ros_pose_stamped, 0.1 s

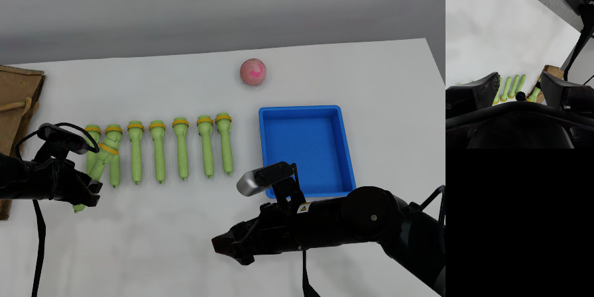R 240 -10 214, 6 68 -73, -36 70 61, 59. L 370 250 134, 21 -30 -93, 56 82 -14, 22. Camera 166 18 747, 38 -4 -92, -8 -100 0
right_pose: {position: {x: 0.2402, y: -0.0096, z: 0.2143}, orientation: {x: -0.162, y: 0.917, z: 0.353, w: 0.097}}
right_gripper: {position: 0.0593}
left_pose: {position: {x: 0.3701, y: 0.2499, z: 0.1336}, orientation: {x: 0.277, y: 0.942, z: -0.116, w: 0.148}}
left_gripper: {position: 0.0219}

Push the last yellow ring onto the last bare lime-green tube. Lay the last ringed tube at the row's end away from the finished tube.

right_pose: {position: {x: 0.2429, y: -0.0389, z: 0.2141}, orientation: {x: -0.143, y: 0.930, z: 0.319, w: 0.114}}
right_gripper: {position: 0.0601}
left_pose: {position: {x: 0.3916, y: 0.2762, z: 0.1162}, orientation: {x: 0.212, y: 0.966, z: -0.091, w: 0.120}}
left_gripper: {position: 0.0000}
